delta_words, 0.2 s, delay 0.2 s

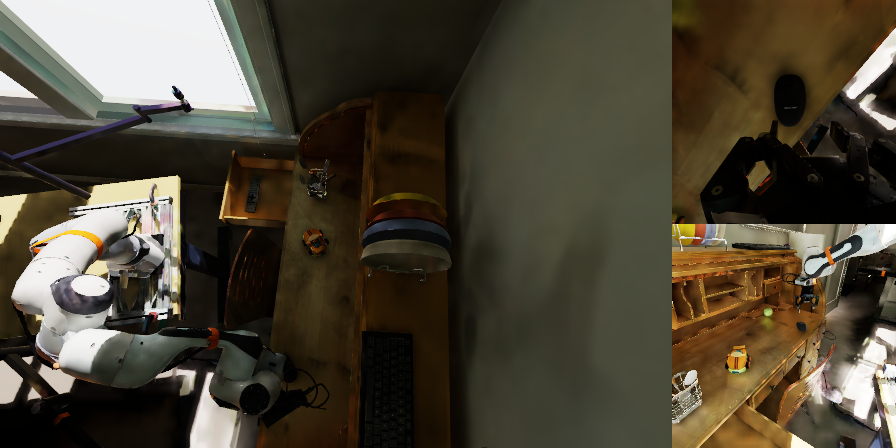R -205 1157 -203, 0 100 -1, -86 -1 -51, 66. Camera 1270, 0 96 28, 100 0 0

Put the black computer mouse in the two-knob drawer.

R right 13 down 11 near 14 tipaway 0 close 1
